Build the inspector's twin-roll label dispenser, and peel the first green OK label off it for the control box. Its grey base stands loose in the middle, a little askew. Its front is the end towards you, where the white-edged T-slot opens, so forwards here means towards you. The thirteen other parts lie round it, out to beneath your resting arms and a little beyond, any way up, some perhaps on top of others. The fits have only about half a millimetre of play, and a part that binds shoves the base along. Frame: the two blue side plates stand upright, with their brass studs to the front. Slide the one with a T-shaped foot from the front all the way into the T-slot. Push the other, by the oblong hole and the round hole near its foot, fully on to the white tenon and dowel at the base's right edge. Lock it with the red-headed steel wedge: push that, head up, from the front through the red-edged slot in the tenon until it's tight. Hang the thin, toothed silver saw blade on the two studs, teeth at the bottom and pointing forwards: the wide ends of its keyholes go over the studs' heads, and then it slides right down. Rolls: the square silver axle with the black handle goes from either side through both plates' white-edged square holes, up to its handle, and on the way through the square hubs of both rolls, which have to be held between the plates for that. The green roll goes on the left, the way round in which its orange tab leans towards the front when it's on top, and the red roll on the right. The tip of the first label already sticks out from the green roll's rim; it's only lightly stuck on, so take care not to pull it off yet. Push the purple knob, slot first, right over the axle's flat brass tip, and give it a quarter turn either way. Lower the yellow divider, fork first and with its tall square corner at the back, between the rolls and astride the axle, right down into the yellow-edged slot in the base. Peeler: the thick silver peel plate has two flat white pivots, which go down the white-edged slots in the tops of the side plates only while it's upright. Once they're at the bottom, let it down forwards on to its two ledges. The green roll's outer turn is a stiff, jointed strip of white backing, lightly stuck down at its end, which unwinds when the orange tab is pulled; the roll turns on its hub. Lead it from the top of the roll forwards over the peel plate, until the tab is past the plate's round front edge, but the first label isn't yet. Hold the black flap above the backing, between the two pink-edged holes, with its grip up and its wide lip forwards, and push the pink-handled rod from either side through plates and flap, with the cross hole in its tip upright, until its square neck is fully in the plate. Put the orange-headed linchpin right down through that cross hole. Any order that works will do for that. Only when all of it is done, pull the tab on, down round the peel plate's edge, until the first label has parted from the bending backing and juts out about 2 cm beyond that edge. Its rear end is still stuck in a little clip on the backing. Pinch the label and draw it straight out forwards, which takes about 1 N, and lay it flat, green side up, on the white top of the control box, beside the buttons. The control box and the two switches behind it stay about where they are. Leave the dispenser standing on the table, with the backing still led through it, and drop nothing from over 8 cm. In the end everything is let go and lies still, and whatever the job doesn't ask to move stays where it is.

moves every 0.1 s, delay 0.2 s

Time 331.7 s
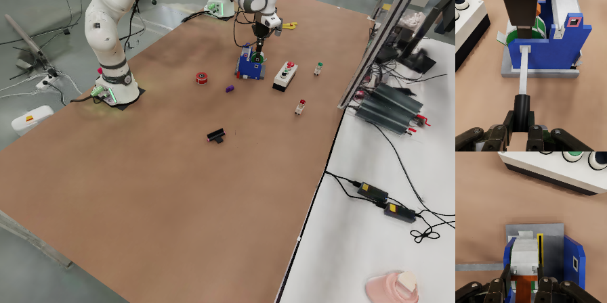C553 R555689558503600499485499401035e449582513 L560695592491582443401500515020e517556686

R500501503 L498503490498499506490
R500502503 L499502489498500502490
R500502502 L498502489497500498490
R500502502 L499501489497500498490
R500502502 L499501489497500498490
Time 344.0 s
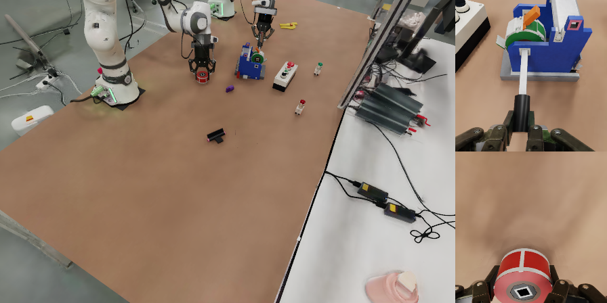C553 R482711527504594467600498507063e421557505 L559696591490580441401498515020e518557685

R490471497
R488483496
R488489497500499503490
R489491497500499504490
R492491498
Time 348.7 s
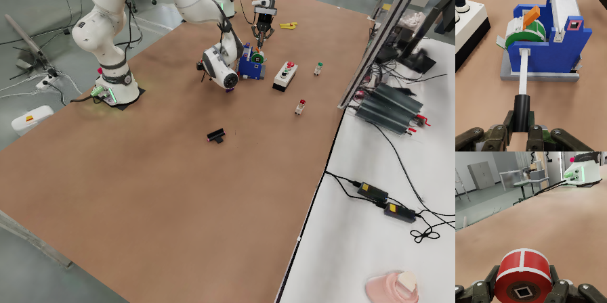C553 R483700544464535586593516532063e445573480 L559696591490580441401498515020e518557685

R500512499
R500513499
R499515498
R499515498e509512492
R499514498e508511492
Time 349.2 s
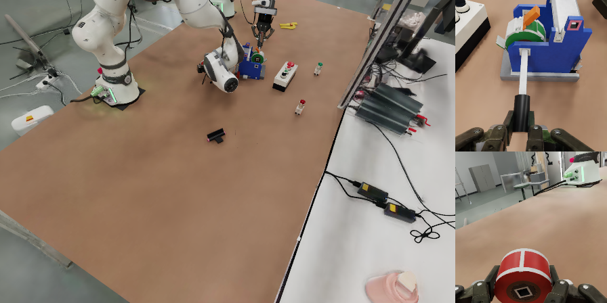C553 R484702545464534587593516533063e448576479 L559696591490580441401498515020e518557685

R499512498
R498511498
R498510498
R497510498
R497509498
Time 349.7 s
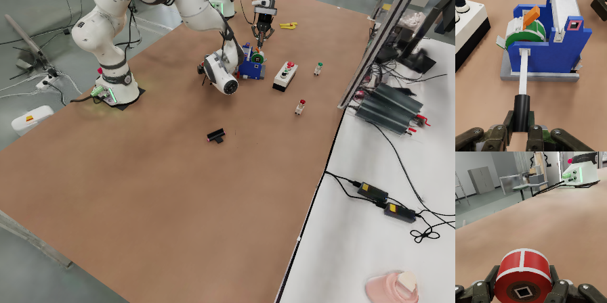C553 R484703545465533588594516531063e449577478 L559696591490580441401498515020e518557685

R497507498
R497504497
R499501498
hold
R500498499
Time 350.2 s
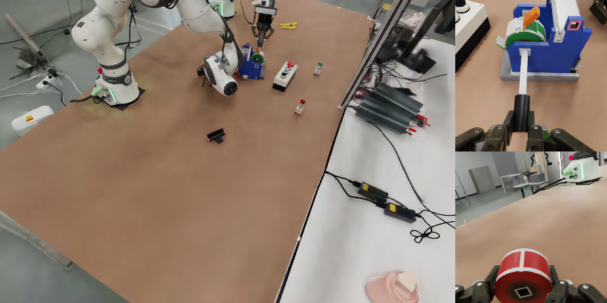C553 R484706544464533587593517532063e450579477 L559696591490580441401498515020e518557685

R499498500
R499498500
R499498500
R499498500
hold
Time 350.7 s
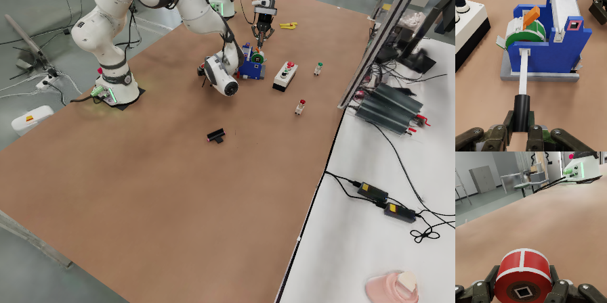C553 R484706544463533587593518532063e450579477 L559696591490580440401498515020e518557685

hold
R499498499
R499499500
R499500500501500498490
hold
R499501500501500496490
R499502500502500495490
R499502500502500494490
R499503499502500494490
R499503500502501494490e498500490
R499504500502501494490e498501489
R498504500502500494490
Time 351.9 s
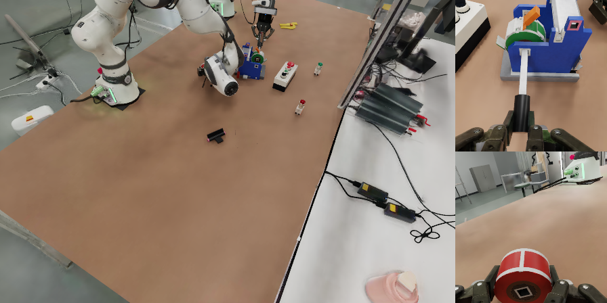C553 R484706544464534587593515533063e450579477 L559696591490580440401498515020e518557685

R496505499503500494490
R496506499503500494490
R496507500502500494490
R496507501502500494490
R497507502502500494490e500504487
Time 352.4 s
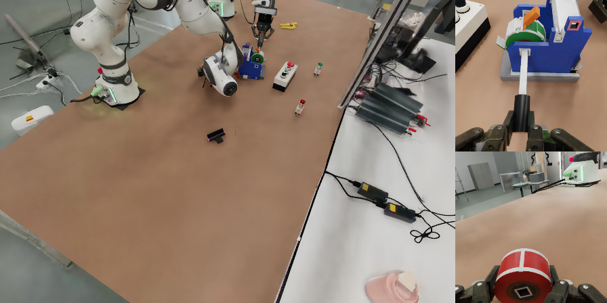C553 R484706544466534588594511533063e449579474 L559696591490580440401498515020e518557685

R497507502503500494490e500505485
R497507501503500494490
R497507500503501494490
R497508500503500495490
R496508502503500495490e501507486
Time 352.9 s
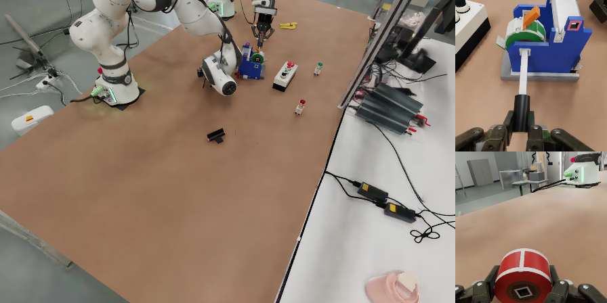C553 R485707544467535588594506533063e449579472 L559696591490580440401498515020e518557685

R497507503503500496490e502507487
R497507502502500497490
R497506501502500498490
R498505500
R499502501
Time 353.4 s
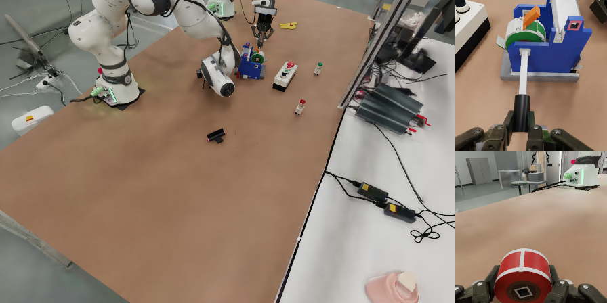C553 R484708544469534589595503532063e449580469 L559696591490580440401498515020e518557685

hold
hold
hold
hold
hold
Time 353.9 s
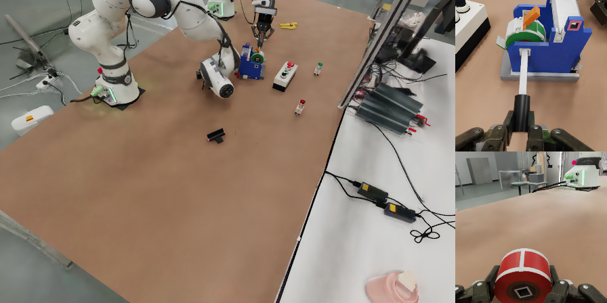C553 R484709544469534589594502533063e449581468 L559696591490580440401498515020e518557685

hold
R500500499500500500517
R500500499500500500517
R500500499500500500517
R501500499500500500512
hold
